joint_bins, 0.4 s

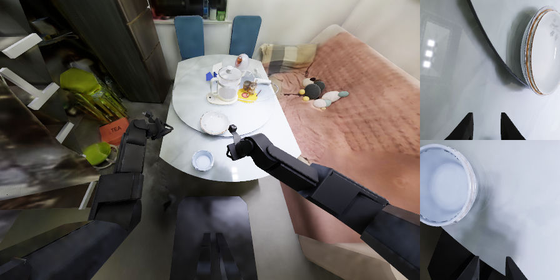R joints -18 28 54 -110 -45 -33 71, 432 -69 131, 16 35 -92, 41 -87 -27, 19. L joints 12 -14 4 80 57 10 -69, 580 234 117, 47 -56 -68, 19 -69 70, 20. Torso joints 0. Base. Camera 218 25 636, 50 0 -87, -1 -100 0

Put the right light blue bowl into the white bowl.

done
